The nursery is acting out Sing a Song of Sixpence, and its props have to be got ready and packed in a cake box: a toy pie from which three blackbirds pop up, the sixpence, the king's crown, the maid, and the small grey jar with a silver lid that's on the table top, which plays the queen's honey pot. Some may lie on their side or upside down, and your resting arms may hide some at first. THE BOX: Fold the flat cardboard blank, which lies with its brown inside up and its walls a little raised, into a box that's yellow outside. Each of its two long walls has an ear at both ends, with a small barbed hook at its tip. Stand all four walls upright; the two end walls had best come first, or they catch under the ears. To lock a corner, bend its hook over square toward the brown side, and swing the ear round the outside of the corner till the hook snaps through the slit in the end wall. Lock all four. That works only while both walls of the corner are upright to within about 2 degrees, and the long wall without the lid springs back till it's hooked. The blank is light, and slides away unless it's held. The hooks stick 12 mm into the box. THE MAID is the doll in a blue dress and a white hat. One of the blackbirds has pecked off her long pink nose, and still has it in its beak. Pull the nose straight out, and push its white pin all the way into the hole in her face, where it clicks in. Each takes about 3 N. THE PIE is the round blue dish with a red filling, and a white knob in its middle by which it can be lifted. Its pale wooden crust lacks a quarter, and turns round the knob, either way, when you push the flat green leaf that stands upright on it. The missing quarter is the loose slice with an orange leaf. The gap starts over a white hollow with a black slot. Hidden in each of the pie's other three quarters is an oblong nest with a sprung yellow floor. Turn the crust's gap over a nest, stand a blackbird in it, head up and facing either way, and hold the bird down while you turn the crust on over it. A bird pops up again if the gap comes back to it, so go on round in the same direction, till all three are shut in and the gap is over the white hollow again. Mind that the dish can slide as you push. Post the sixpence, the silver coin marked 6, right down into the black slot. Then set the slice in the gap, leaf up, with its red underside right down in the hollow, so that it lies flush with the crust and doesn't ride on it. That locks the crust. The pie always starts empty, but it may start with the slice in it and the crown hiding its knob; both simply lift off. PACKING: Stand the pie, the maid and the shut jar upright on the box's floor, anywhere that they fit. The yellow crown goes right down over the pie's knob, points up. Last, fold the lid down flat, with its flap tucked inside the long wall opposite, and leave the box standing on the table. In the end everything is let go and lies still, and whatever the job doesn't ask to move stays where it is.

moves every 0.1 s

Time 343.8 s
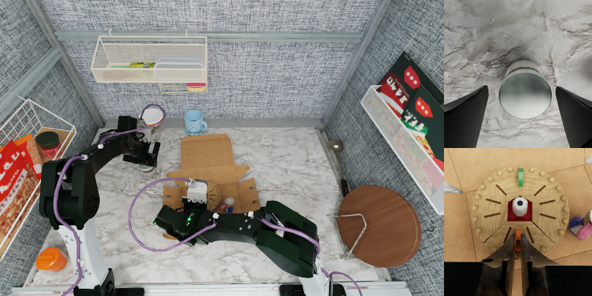C550 R483684341512545588599500486006 L423687389512586549597500476083

R500505504 L500505498
R500505504 L500505498
R500505504 L500504498
R500505504 L501504498
R500505504 L501504498
R500505504 L500504498
R500505504 L500504498
R500505504 L501504498
R500505504 L501504498
R500505504 L500504498499500501460
R500505504 L500504498499500501460
R500505504 L500504498499500501460
R500505504 L500504498499500500460
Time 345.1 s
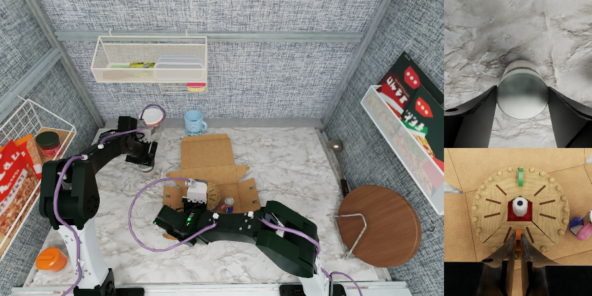C550 R483684341512545588599500486006 L423688389512586549597500476060

R500505504 L500504498499500500460
R500505504 L500504498499500500460
R500505504 L501504498
R500505504 L500504498
R500505504 L500504498
R500505504 L500504498
R500505504 L501504498
R500505504 L501504498
R500505504 L500504498
R500505504 L500503498
R500505504 L500504498
R500505504 L501504498
R500505504 L500504498
R500505504 L500504498
R500505504 L501504498
R500505504 L500504498
R500505504 L500503498
R500505504 L500504498
R500505504 L500504498
R500505504 L500504498
R500505504 L500504498
R500505504 L500504498
R500505504 L500504498
R500505504 L500503498
R500504503500501502517 L500491498
R500503503500501502517 L500478498
R499495500500501502515 L503466497
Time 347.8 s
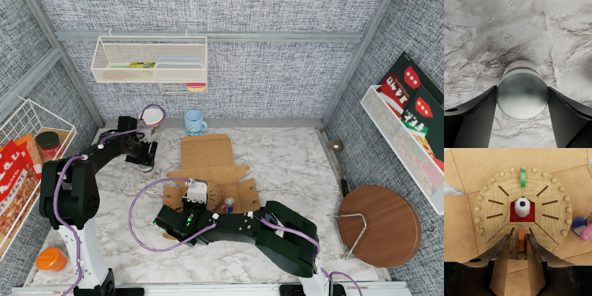C550 R483684342512545589599502486021 L423687388512587548597499476060

R502486496 L506455498500500500490
R502480494 L518447501505500498490
R504474494 L530444503509500496490
R502470494 L536445501510500495490
R511466494498500502500 L541438501513500493490
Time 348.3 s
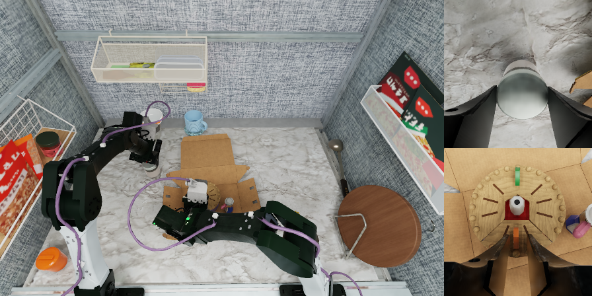C550 R484684340514546588599498485022 L430682386515588545597497474060

R522462494496500503500 L541434502515499492490
R531459494494500503500 L542433503516499491490
R529467495495500502500 L533443503514498493490
R536476497493500500500 L535446503513499492490
R543485497491500498500 L536447504514498492490
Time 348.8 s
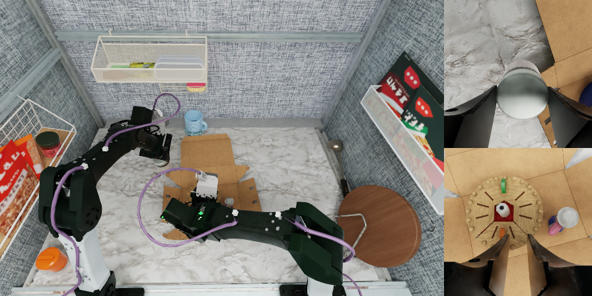C550 R492674338512550585599501485022 L443672385521584551596493473060

R550486495489499497500 L540443504515498491490
R539483497491499499500 L534443506516498492490
R538485497492498500500 L534439506517498491490
R539492496491497500500 L534437507518497491490
R547498495489497499500 L538435507518497490490
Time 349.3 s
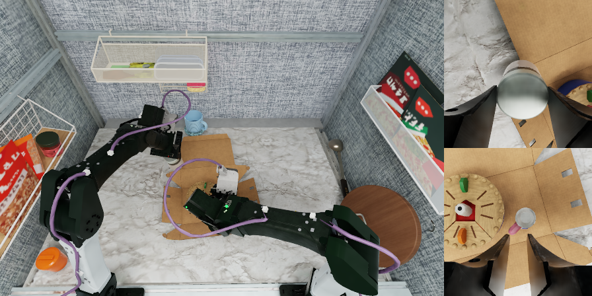C550 R508673337514559579599498485022 L456666384526580555595488472060

R536494497492497501500 L533439507517498491490
R533494498493497502500 L534437507517498491490
R534498497493496502500 L534433508518497490490
R527500498494496502500 L527435510518497491490
R530499499494496502500 L532430510519498490490
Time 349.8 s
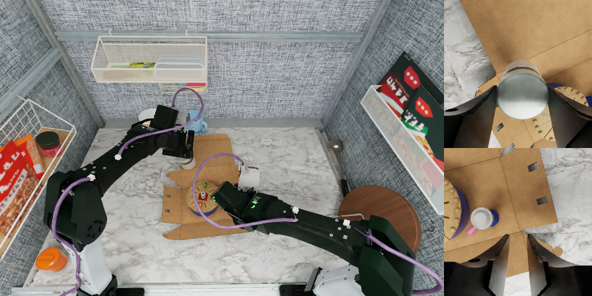C550 R523674336514567573599496485022 L468663382530576557594485471060

R516495500496496503500 L524433510518497491490
R525500500495496503500 L528431509519497490490
R532501500494496503500 L532431508519497490490
R540505499493496503500 L537429506519498489490
R527500500495496503500 L529431507518498490490
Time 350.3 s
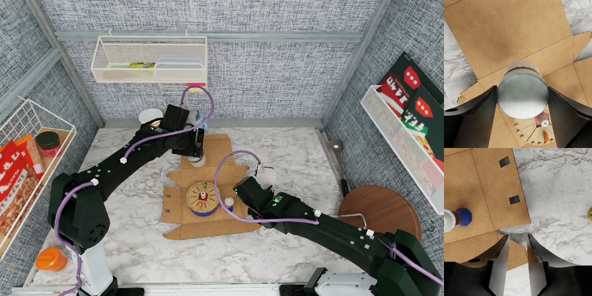C550 R536677336513573567599496485022 L479658381533572561594483469060

R512496500497495504500 L521435509517497490490
R513499500497494504500 L519440509516496491490
R526504500495494504500 L524441507515496491490
R539507500494495503500 L533439504516497491490
R530502501496495503500 L531442504515498491490
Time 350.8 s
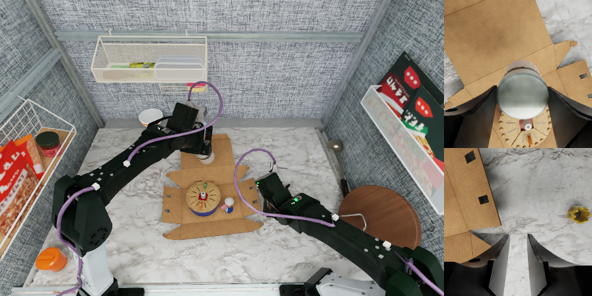C550 R548681336512578561599496486022 L487652380535568565593482468060

R525502501496493503500 L528451503513497492490
R526504501495492504500 L525458504511496493490
R534507501494493504500 L527461505510496493490
R528504501496493504500 L525463505510497494490
R525503501497491504500 L523470502507497495490
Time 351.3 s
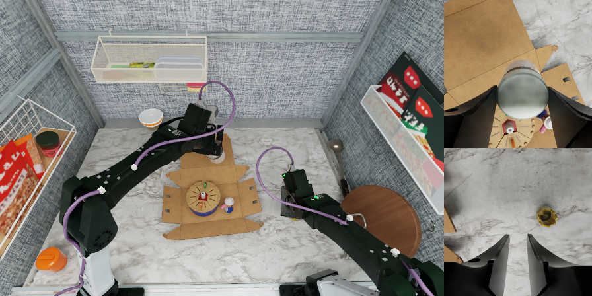C550 R562685335510584553599497486022 L496649378537565566593482467060

R525503502497490504500 L520476500506496497490
R533505503496491504500 L521478499505496498490
R527503504498493503500 L518478499505496498490
R511502503499492503500 L516488495502496500490
R498498504501491502500 L514497492499495502490
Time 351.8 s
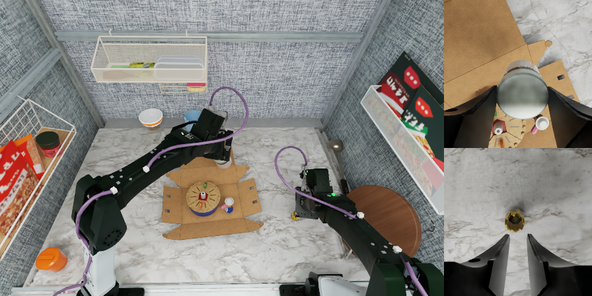C550 R574688334507588548599498489022 L502654375534569564593484468060

R494496505502493502500 L512500492498495503490
R496496504502495502500 L511507490497495505490
R497496504502496502500 L508511489496495506490
R497496504502497502500 L506513489495495507490
R496496504502497502500 L505503494498495505490
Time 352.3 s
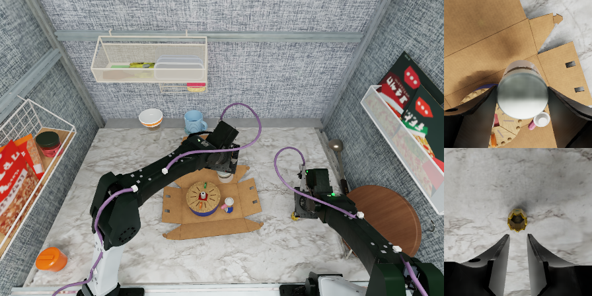C550 R573688334505588548600498492022 L505668368524580555595491471060

R496495504503498502500 L505505493497495505490
R497495505503498502500 L505504493498495505490
R497495505503498502500 L506504493498495505490
R497496504502498502500 L506503493498496505490
R497496504502498502500 L505496496500496504490
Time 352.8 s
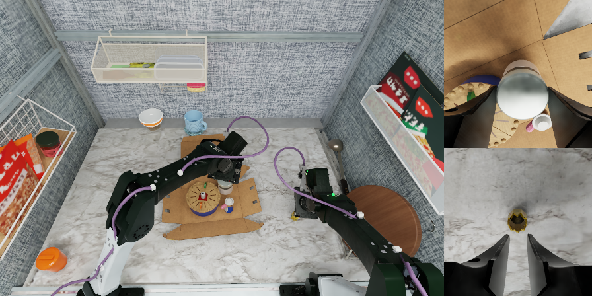C550 R573688334505588548600498492022 L507680364515587546596497473060

R497496504502498502500 L504492500502497502490
R497496504502498502500 L503489503504497500490
R497496504502498502500 L502488504504497500490
R497496504502498502500 L502490504504497500490
R497496504502498502500 L502493504504497500490
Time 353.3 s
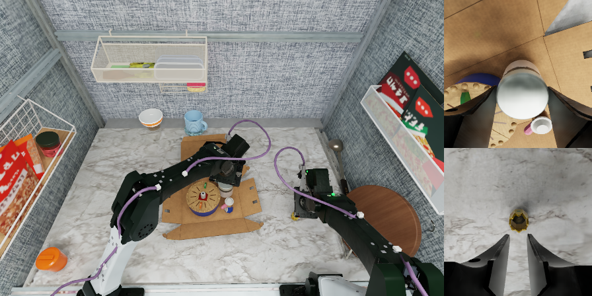C550 R573688334504588548600499493022 L507682363513589545597499474060

R498496504 L502494504504497500490
R499496503 L503495504505498500490
R500496503 L502496504505498500490
R501496503 L503494504505498500490
R501496503 L502491504505498499490
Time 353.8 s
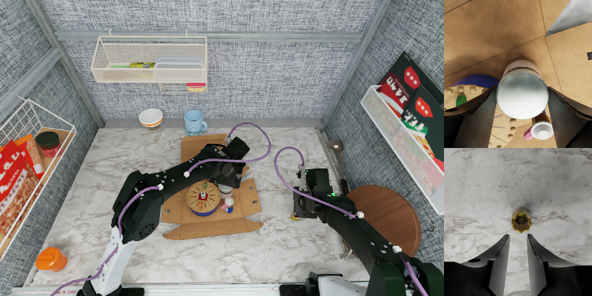C550 R572688335503588548600500494022 L507685362513589544597499474060

R501496503 L502489505505498499490
R501496503 L502487505505498499490
R501496503 L503485505505498499490
R501496503 L503484505505498499490
R501496503 L503484505505498499490
R501496503 L503484505505498499490
R501496503 L503484505505498499490
R500496503 L503484505505498499490
R500497502 L503484505505498499490
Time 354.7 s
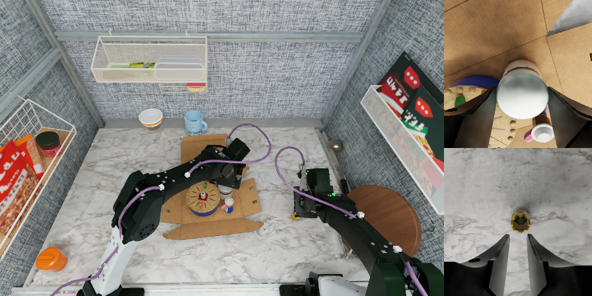C550 R572688335503588548600500494022 L507686362512589545597500475060

R500497502 L503485505504498499490
R500497502 L503485505504499498490
R500497502 L503486504503499498490
R500497502 L502488503502500498490
R500497502 L502488503502500498490
R500497502 L502488503502500498490
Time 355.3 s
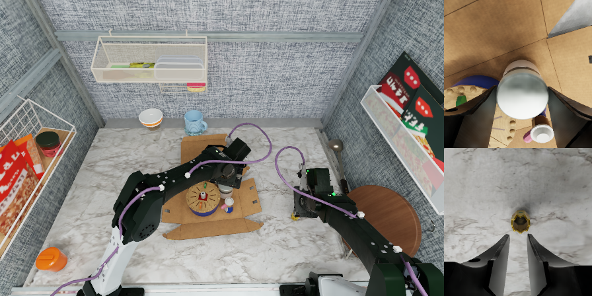C550 R572688335503587549600500494022 L507685363511588546597501476060

R500498501 L502488503502500498490
L502488503502500498490
L502488503502500498490
L502488503
L502489502
L501491501
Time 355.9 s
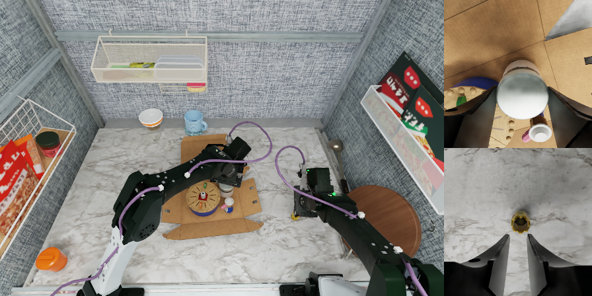C550 R572687335503587549600500494022 L508684364512587547597500476060

L499494500
L499494500
L499495500
L499495500
L499495500
L499495500
L499495500
L499497501502500499490
L499499502502500498490
L499502502502500498490
L499505502502500498490
L499507502
L499508502
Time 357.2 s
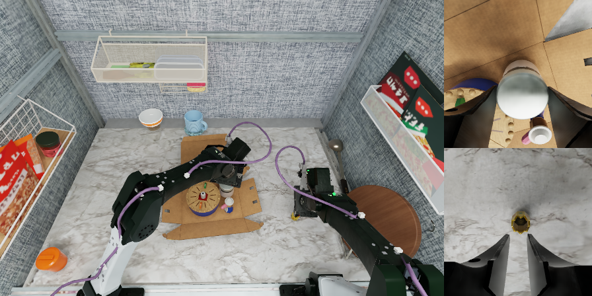C550 R572687335503587549600500494022 L508685364513587548597499476060

L499509502
L499509501
L499507501
L499504501
L499503502
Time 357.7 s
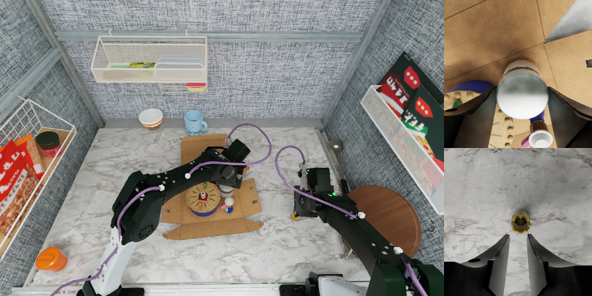C550 R572687335503587549600500494022 L508686364513586549597499476060

L499503501
L498504501
L498504501
L498504501
L498504500
L498504500
L498504500
L498504500
L498504500
L498504500
L498503500
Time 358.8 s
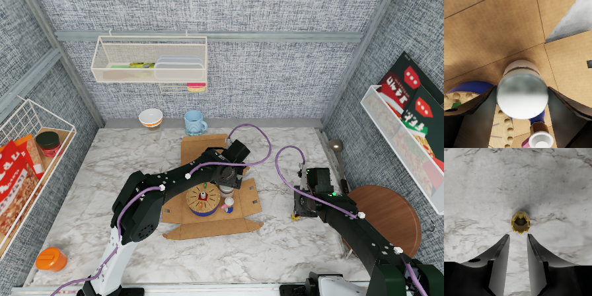C550 R572687335503587549600500494022 L508687364513586549597499476060

hold
hold
hold
hold
hold
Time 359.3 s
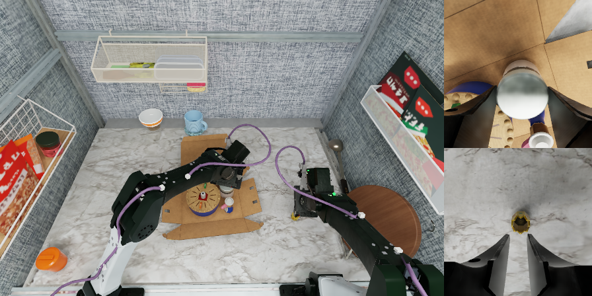C550 R572687335503587549600500494022 L508687364514586549597499476060

hold
hold
hold
R500501500500500500529
R500501500500500500529
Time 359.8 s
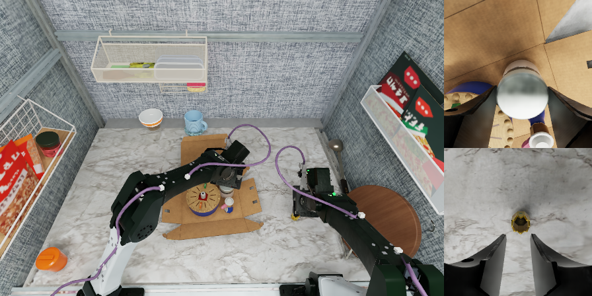C550 R572687335503587549600500494040 L508687364514586549597498476060

R500500500500500500521
hold
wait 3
R501509501
R501517502
R501517501
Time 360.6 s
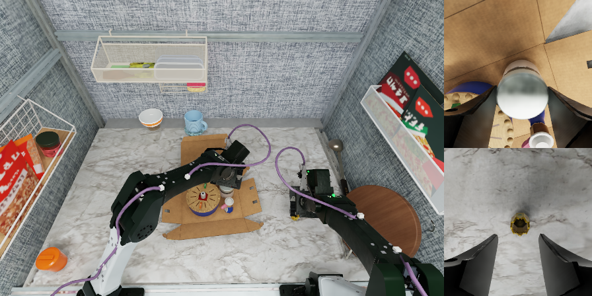C550 R573689335503587550600500494051 L508687364514586549597498476060

R501518503
R501515505
R501515506
R501513504
R500512504
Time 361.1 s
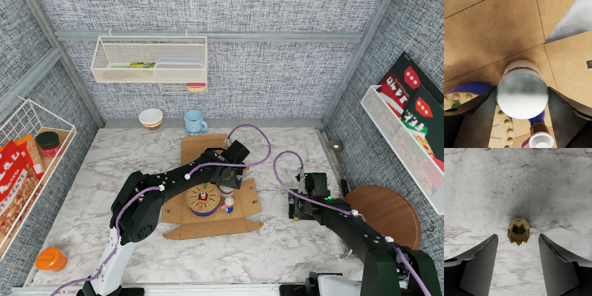C550 R573694336503587549600500494051 L508687364514586549597498476060

R500511504
R500510503
R500511502
R500511502
R500510501
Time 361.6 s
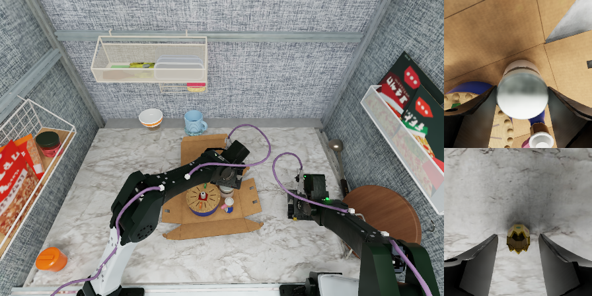C550 R573697337503587550600500494051 L508687364514586549597498476060

R500507500
R500504501
R500503501
R500504500
R500504499
R500504499
R499504499
R499504499
R499504499
R499504499
R499504499
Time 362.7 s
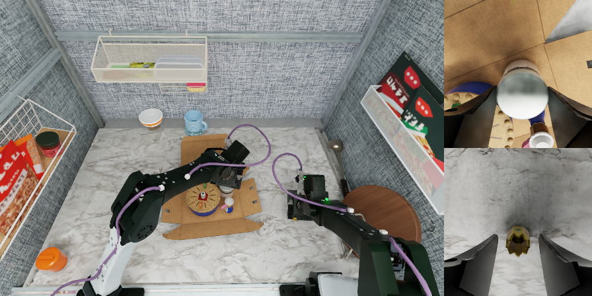C550 R573698337503586550600500494051 L508687364514586549597499476060

R499504499
R500502499
hold
R499500500500500500460
R499500500500500500460
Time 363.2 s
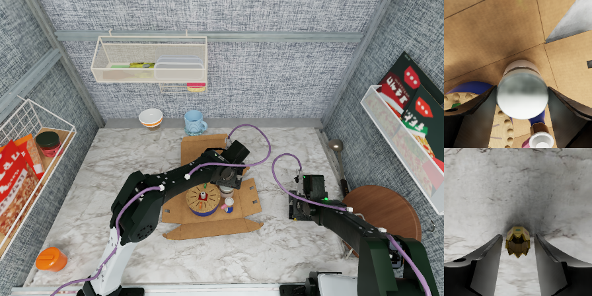C550 R573698337503587549600500494033 L508687364514586549597499476060

R500500500500500500461
R500500500500500500474
R500500500500500500474
R500500500500500500474
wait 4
R500492500 L500499500500500500514
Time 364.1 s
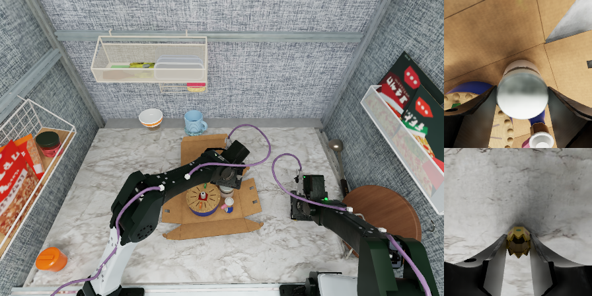C550 R573698337503587549600500494027 L508687364514586549597499476060

R500484500 L500498500500500500509
R497476500 L499490499500500500509
R494468502 L499483497
R481466506504500500490 L498477496
R468470505505501500490 L498473495
